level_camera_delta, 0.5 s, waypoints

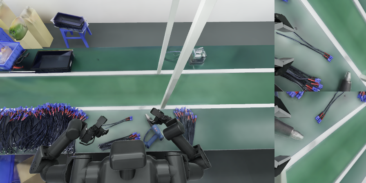R 138 1093 356, -43 79 44, 56 -15 82, 84. L -249 1057 252, 23 88 41, 78 9 -63, 61. Camera 1274, 1 88 47, 100 -1 0

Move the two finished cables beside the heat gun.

R427521514492461481486 L512499466478530516474
